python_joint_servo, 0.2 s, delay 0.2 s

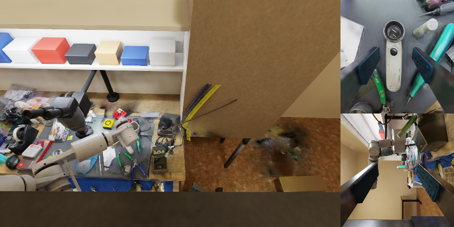R joints -124 82 82 -77 124 65 -55, 219 -97 179, 51 86 0, 1 -1 -100, 60. L joints -114 -99 143 -52 4 74 -93, 501 260 38, 23 19 -95, 64 -77 0, 51. Torso joints 368. Base. Camera 60 1 882, 61 0 -79, 0 -100 0
right.servo_j([-2.160, 1.435, 1.429, -1.344, 2.165, 1.126, -0.965])
right.gripper.move(0.060)
left.servo_j([-1.996, -1.735, 2.499, -0.899, 0.064, 1.295, -1.625])
left.gripper.move(0.051)
torso.move(0.368)
base.move(0.000, 0.000, 0.000)

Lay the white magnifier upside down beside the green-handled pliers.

left.servo_j([-1.885, -1.738, 2.617, -1.222, 0.190, 1.582, -1.725])
left.gripper.move(0.052)
